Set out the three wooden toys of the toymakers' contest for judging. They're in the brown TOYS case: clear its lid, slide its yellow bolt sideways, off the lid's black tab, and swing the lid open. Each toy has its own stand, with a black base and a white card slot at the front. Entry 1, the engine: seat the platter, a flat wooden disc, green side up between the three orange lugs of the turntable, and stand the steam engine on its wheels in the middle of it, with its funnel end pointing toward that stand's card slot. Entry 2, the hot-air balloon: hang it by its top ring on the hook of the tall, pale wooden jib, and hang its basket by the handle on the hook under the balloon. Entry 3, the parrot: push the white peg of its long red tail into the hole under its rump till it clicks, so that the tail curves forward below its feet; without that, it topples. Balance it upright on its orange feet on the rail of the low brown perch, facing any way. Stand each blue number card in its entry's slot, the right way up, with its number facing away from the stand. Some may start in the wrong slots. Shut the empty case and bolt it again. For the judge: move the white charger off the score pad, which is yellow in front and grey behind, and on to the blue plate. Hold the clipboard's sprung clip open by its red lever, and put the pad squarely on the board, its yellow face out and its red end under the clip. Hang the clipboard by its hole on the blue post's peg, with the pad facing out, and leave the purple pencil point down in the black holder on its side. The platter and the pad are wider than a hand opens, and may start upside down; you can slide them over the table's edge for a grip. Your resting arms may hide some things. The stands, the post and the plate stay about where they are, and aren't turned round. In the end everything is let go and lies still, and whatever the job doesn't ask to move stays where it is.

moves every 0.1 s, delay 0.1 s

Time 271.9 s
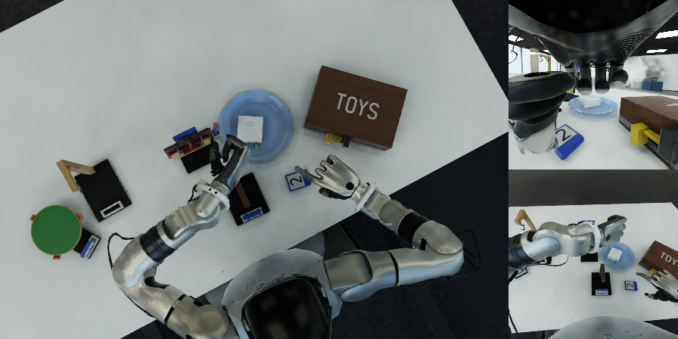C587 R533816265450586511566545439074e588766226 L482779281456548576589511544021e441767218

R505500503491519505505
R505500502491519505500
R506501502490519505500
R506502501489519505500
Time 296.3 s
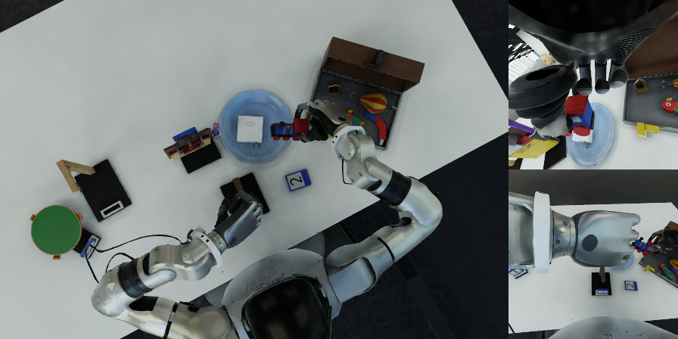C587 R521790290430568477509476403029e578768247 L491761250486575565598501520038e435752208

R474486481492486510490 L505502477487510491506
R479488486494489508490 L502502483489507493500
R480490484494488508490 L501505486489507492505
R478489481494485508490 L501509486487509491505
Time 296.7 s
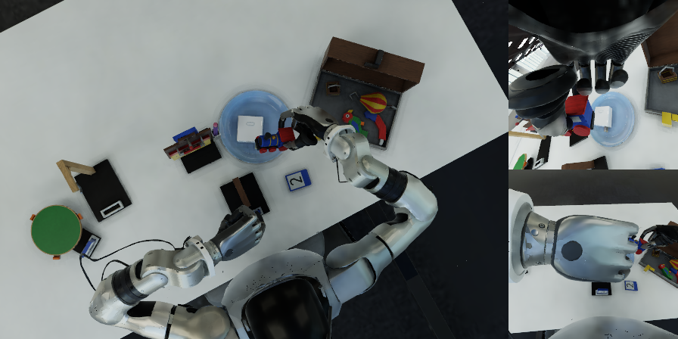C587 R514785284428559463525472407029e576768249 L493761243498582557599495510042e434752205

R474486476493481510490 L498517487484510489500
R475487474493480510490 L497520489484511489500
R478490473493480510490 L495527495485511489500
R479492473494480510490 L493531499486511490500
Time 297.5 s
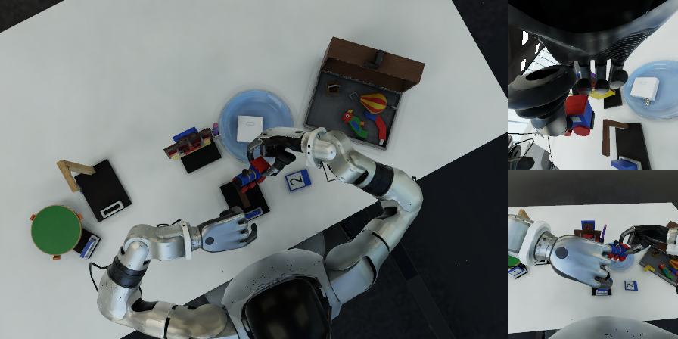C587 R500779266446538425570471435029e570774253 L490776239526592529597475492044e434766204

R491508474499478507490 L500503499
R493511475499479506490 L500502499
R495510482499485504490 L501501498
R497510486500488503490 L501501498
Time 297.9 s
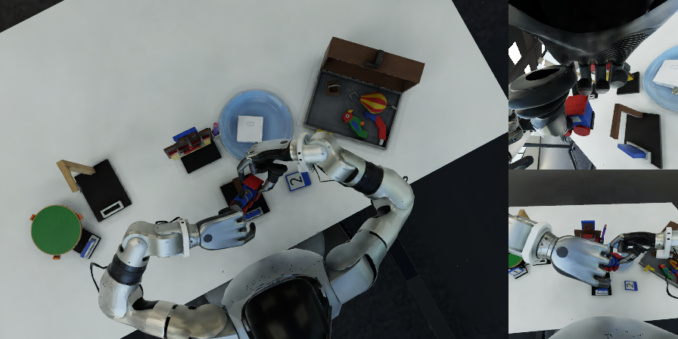C587 R497782259460534415584476451029e568777253 L490776240526592528597476492044e435766205

R498511488500490503490 L501501498
R498511488500490503490
R498509490500491503490
R498507491500492502490
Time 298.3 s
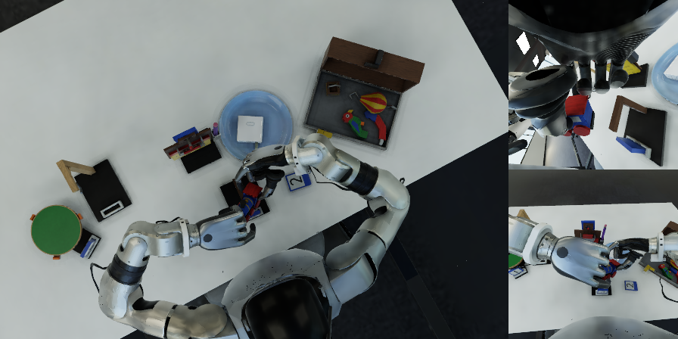C587 R497785255469534411589479461029e566780253 L490777239526593527596475492044e435767204

R498507492499494502490
R498507493499494502490
R498507493499494502490
R498506494499495502490
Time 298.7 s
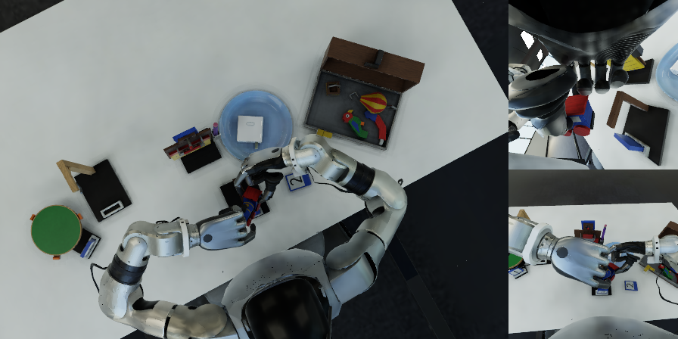C587 R497788253475535410592480467029e565782252 L490777239527593527596474492044e435767204

R498503495499496501490
R498501496
R498500497
R497499497
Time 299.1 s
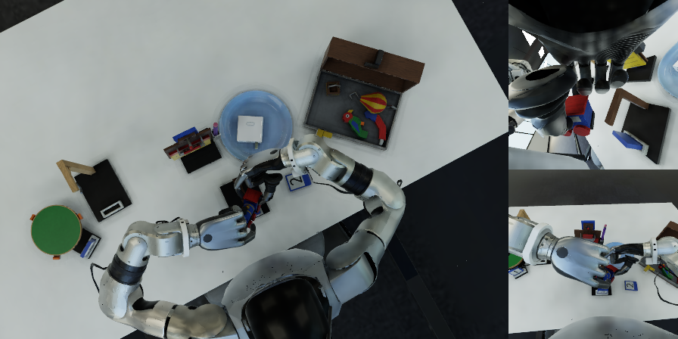C587 R497789253477535409593480469029e565782252 L490777239527593527596474492044e435767204

R497499497
R497499497
R499499498
hold
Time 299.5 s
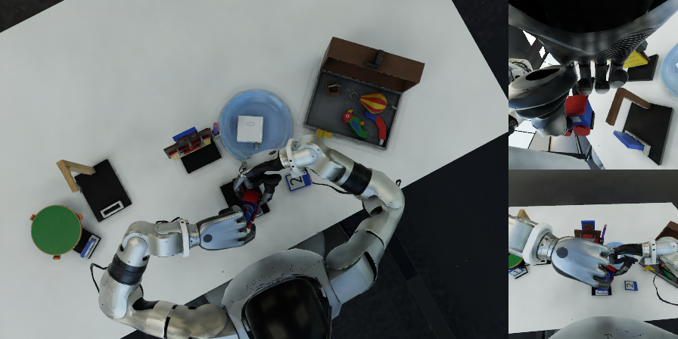C587 R497789252477534409593481470029e564783252 L490777239527593527596474492044e435767204

hold
hold
L501503502
L502507503501499500500
L503512505
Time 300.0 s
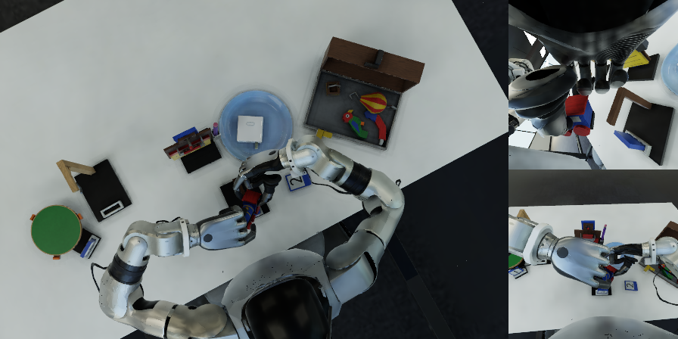C587 R497789252477534409593481470029e564783252 L490777239528593526596474492044e435767205

L503513506
L504511505502499501500
L502507504
L501505503
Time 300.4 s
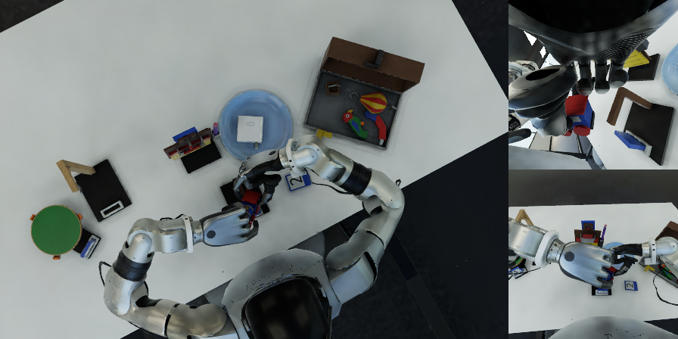C587 R497789252477534409593481470029e564783252 L492781241527593526596473494044e436771205

L502505503
L502507503
L502507503
L501506503501499501494
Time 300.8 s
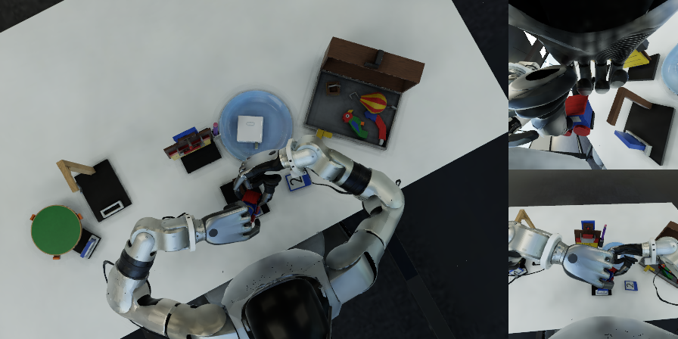C587 R497789252477534409593481470029e564783252 L492784241527592527596473494044e437773206

L501506502501499501494
L500504502501500501495
L500502502
hold
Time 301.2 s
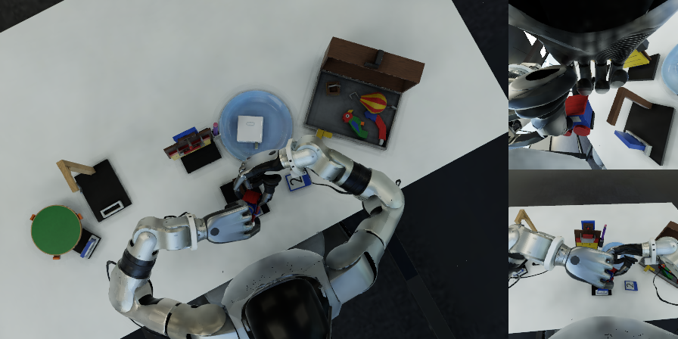C587 R497789252478534409593481470029e564783252 L493785242527592527596474494040e437774206

hold
hold
hold
hold
hold
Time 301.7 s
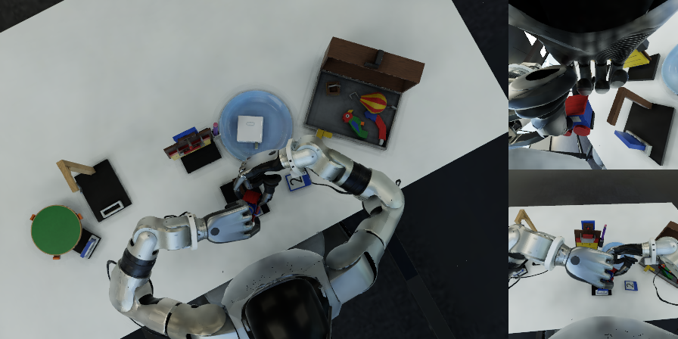C587 R497789252478534409593481470029e564783252 L493785242527592527596474494040e437774206

L500499500501500500462
L500499500500500500462
L500499500500499500480
L500499499500500499480
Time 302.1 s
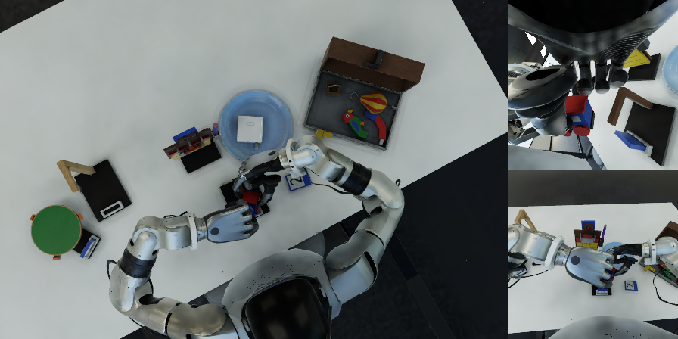C587 R497789252478534408594481470029e564783252 L493785242526592528596474494024e437774206

L500499499500500499480
hold
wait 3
R500500501500501500514
R500500501500501500513
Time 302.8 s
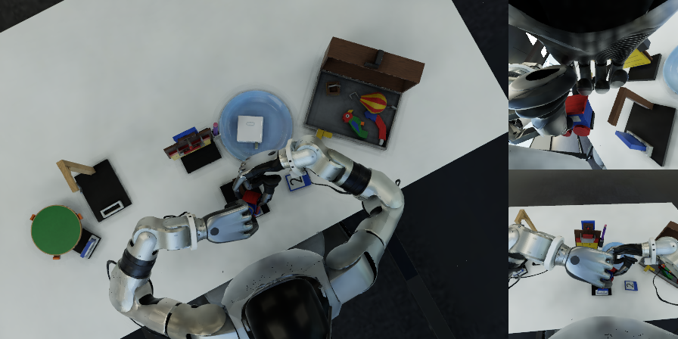C587 R497789252478533408594481470029e564783252 L493785242527592528596474494024e437774206

R500500501500501500510
hold
hold
hold
R500500500500500500514
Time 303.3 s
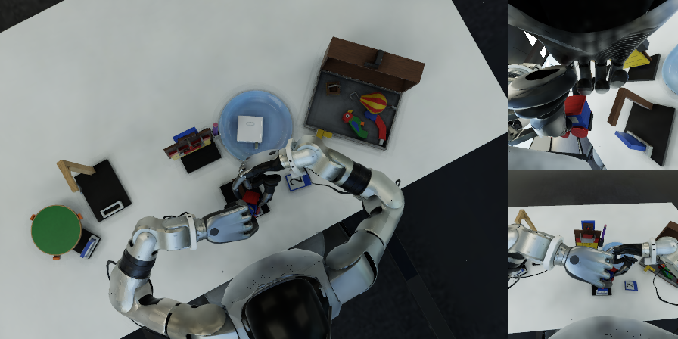C587 R497789252477533409593481470034e564783252 L493785242528592528596473494024e437774206

R500500500501500500514
R500500499500500500508
hold
hold
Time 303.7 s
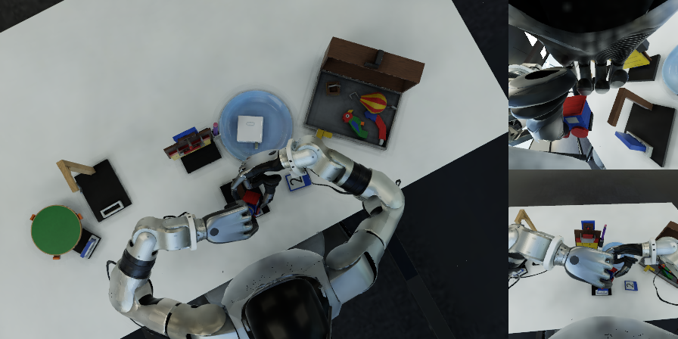C587 R497789252477533409593481469045e564782252 L493785242527592528596473494024e437774206

hold
R500500500
hold
R501497504
R502495507
R506489514500501499505 L500498502499497499490
R510483519500502499505 L500497504498494498490
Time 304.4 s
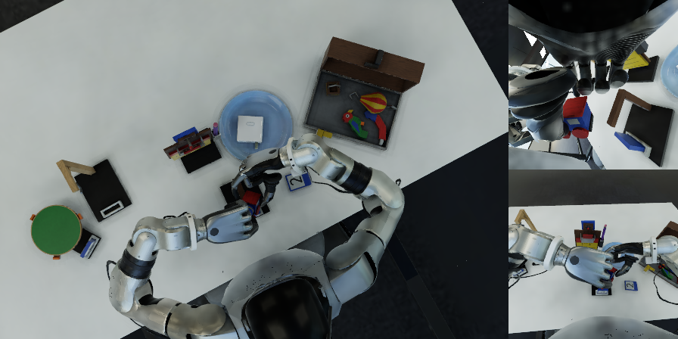C587 R497788253477534409593481469045e565782252 L493785242527592528596474494024e437774206

R518484517501506498506 L499493507497489496490
R525487513501511497505 L499490509495485495490
R531494505502516495505 L497487512495481495490
R531496500503518495500 L496486513495479494490
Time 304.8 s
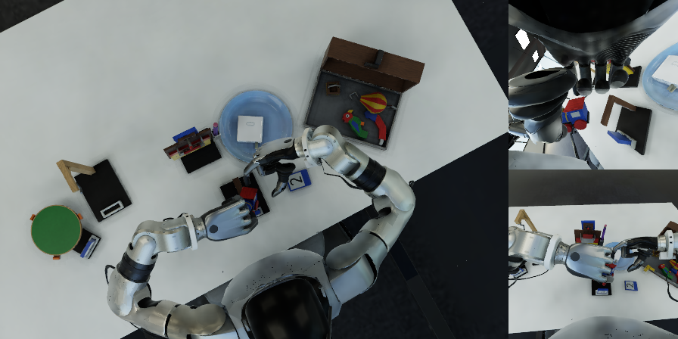C587 R504785259470536412589477460050e570777251 L492783244526593528595471508024e436774204

R531499500503519494505 L493487513495477495490
R530498502504519495505 L491487513495477496490
R528499506505520495506 L488489513496477497490
R527499508506520495505 L486490512497477498490
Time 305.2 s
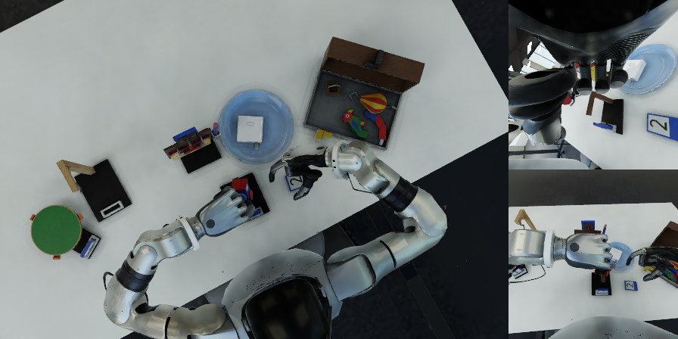C587 R517787258454541422574468440054e582769240 L490780249523593528588468534024e435773200

R526498510507519494506 L482493511498476501490
R527499512507520493505 L480493511498476503490
R528501515508520492505 L476496510499477504490
R529504517508521491500 L472498509500477505490
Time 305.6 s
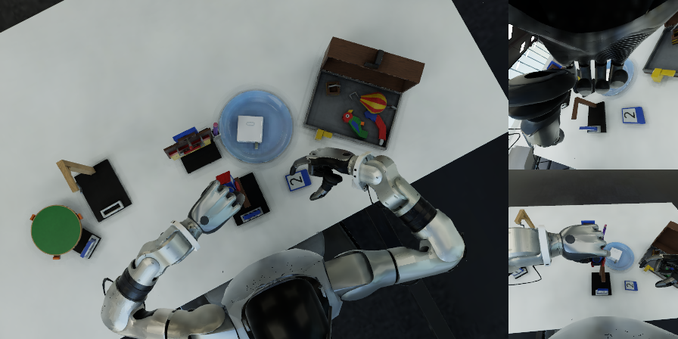C587 R527789260440548436554465424059e588765229 L484778252514595528576472558024e434771197

R529506518507521490506 L467501508501477508490
R529508518506521489505 L465502507502478510490
R529509519505521489506 L461505505503479512490
R529510519504522489500 L458507503504479513490
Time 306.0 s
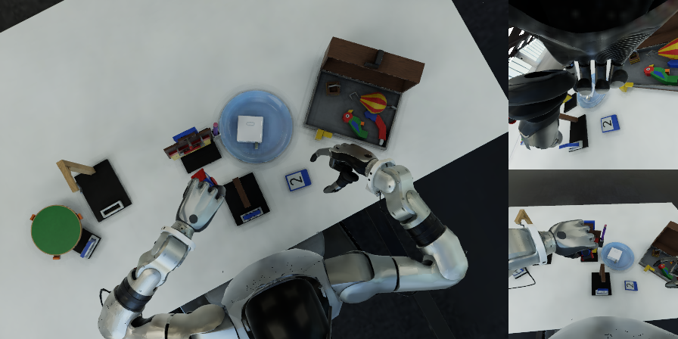C587 R536791265433559455530466411064e589765222 L474780253498596528561479576024e434769192

R528511519504521489505 L456507501506481515490
R526512519504520489500 L457507500507484515490e503502478
R520510515503515492500 L467503501507489512490e503504484
R520510514502514492505 L467502501508491512490
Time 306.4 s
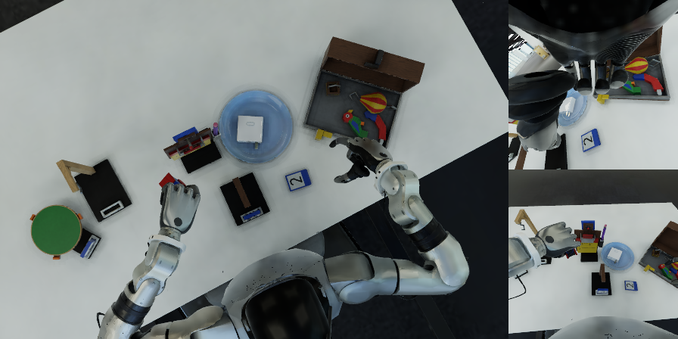C587 R544794271432568473506469405067e589765219 L460785252478594527547485587024e434768184

R520511514501514491500 L462504500508490514490
R520511514501514491500 L462507498507490514490
R520512516501514491500 L461505498508491514490
R520512517502514491500 L460506497508492514490
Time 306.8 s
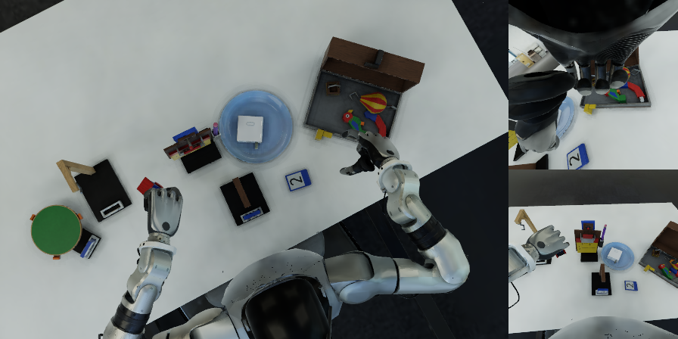C587 R549797276435574485489471405070e589764221 L449789251464589529539486591024e435769178

R521513517502514490500 L457507495508492515490
R522513517501515490500 L457506495509493515490
R521513517501515490500 L457506494509494515490
R521513518501515490500 L457507493509494515490
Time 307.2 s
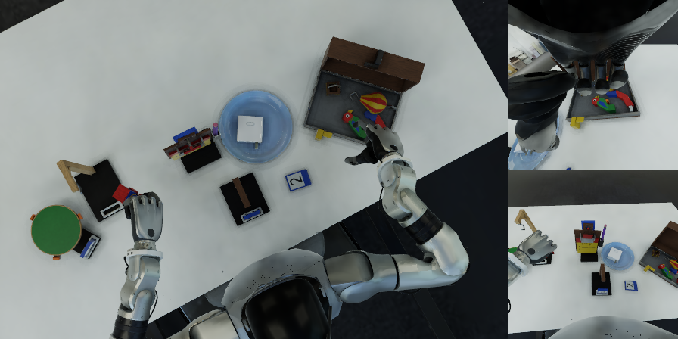C587 R554799282441581497473477407070e589764224 L436795248450581531533485593024e438769171

R516512510499511493500 L470502496506496511490
R517513510499511492500 L470503495506497511490
R518513513500511491500 L467505493506498511490
R520513518501513490500 L459510488506497512490
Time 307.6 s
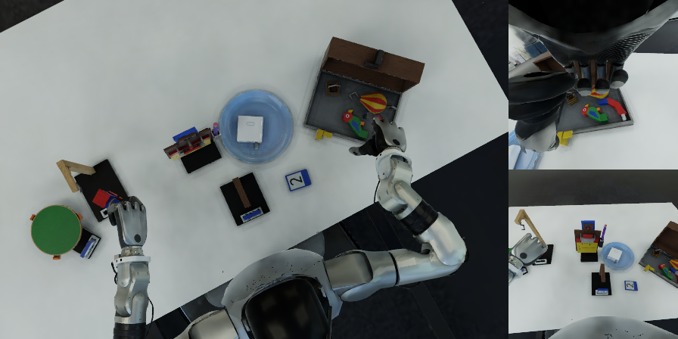C587 R557802287447585505460481410070e588764229 L426798246440573533531482594024e440771168

R517512510499510492500 L470505492505498510490
R517514510498511491500 L470506491505498509490e505509497
R518514514499512490500 L468508489505499509490
R520515519500513489500 L461512485504499510490
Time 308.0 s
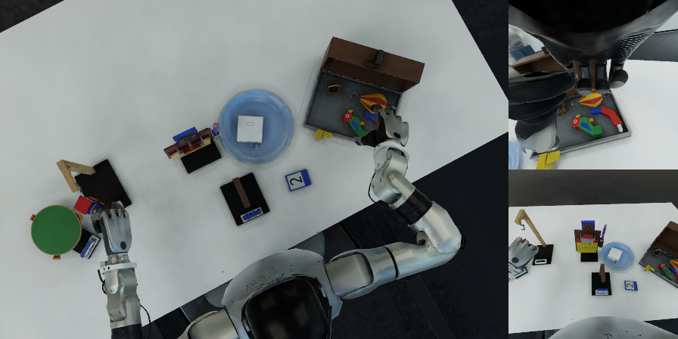C587 R560805293455588512450486415070e586765234 L415802243433565536530479593024e442773166

R519516510499510491500 L471506489503499509490
R520516510499509491500 L472507488502500508490
R520515514500509491500 L470508487503502507490
R520515520501510490500 L462511483503501508490
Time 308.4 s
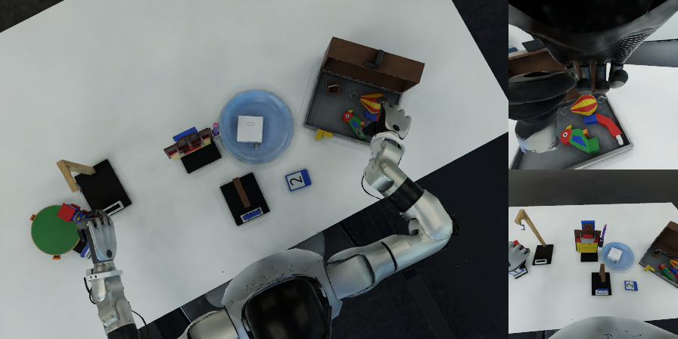C587 R564809298463591517440491420070e583768240 L405806239429558538531478592024e443776167

R526519518500508491500 L460508480502501507490
R528520515499506492500 L462504479501502507490
R522514510500503495500 L473500483500502505490
R517510507500502496500 L483492487499501503490
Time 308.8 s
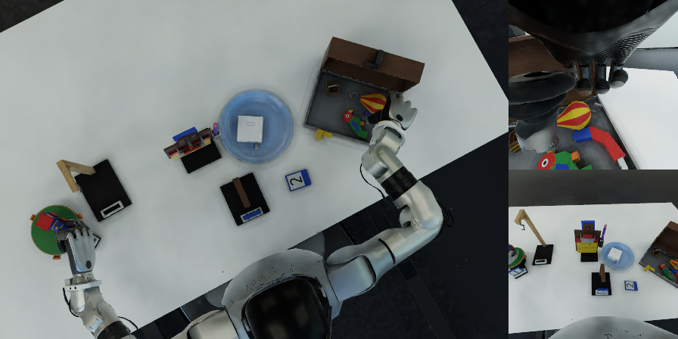C587 R570814304471594520433495426070e579771244 L393808234425551542535476591024e442778170

R513507505 L490485492
R511505504 L492482495
R508502503 L495493498
R506500502 L498503500
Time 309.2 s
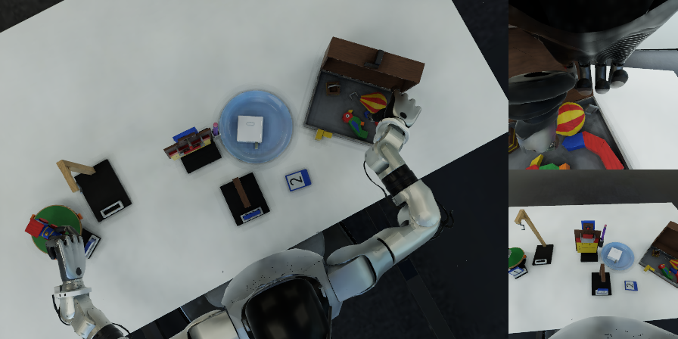C587 R573817306472594520433496426070e579772244 L390805231425551542536477591024e440777171

R505499501 L497508499
R504499501 L497507498
R504499501 L498505498
R504500501 L498505498
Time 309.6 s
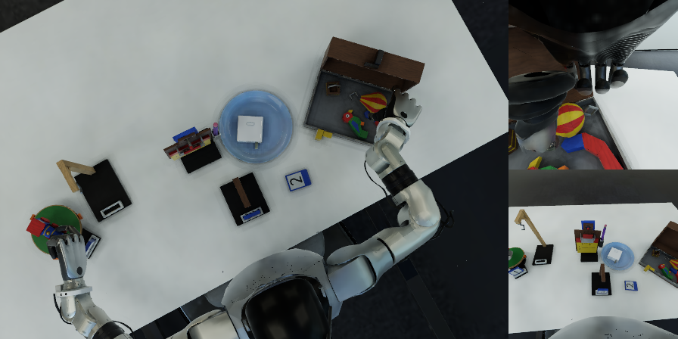C587 R573817306473594520433496426070e579772244 L390808231425551543536477590024e441778172

R503500500 L498506499
L498506498
L498506498
L498503498
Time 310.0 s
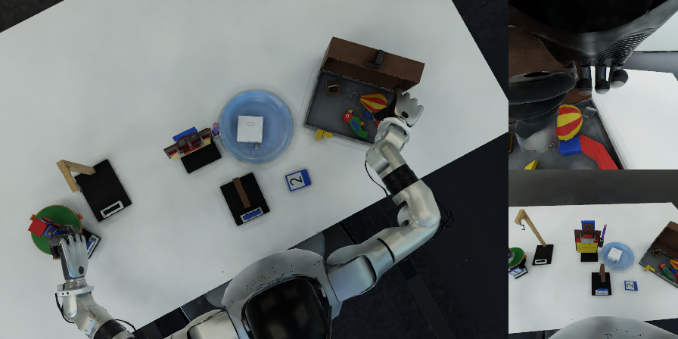C587 R574817306474594520432497426070e579772244 L390811231426551543536477590024e441780173

L498500499
L498499499
L499498499
L498498499
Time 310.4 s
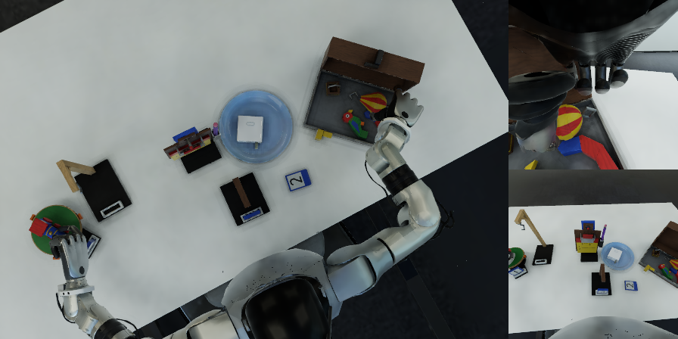C587 R574817306474595520432497426070e579772244 L390812231425551543536477591024e441780174

L499498499
L499498500
L499498500
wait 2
L499499500500501501490
L499499500499502501490
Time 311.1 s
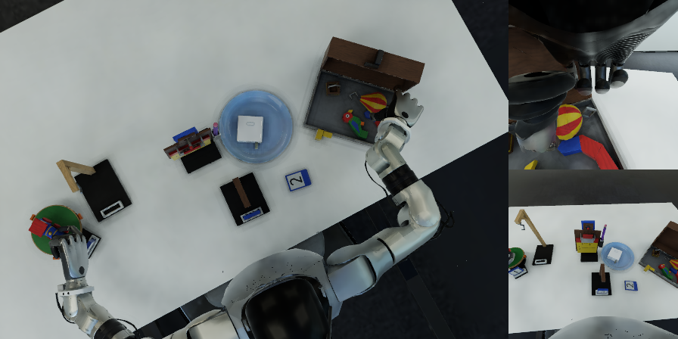C587 R574817306474594520432497426070e579772244 L389811231425551543536478590024e441780174

hold
L499502499498502501490
L500505500
L500508500
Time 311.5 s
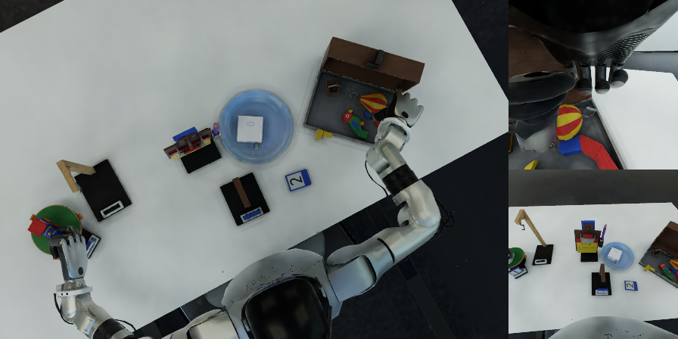C587 R574817306474594520432497426071e579772244 L389811231425550544538479590024e441780174

L501510500
L501511500
L501509500
L501507500e498499504
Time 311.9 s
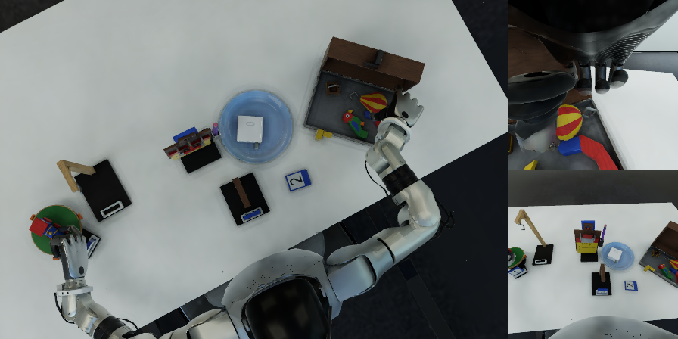C587 R574817306474594520432497426071e579772244 L389813231425550544539480590024e441781176

L501506500e498498504
L501504500
L500503500
hold
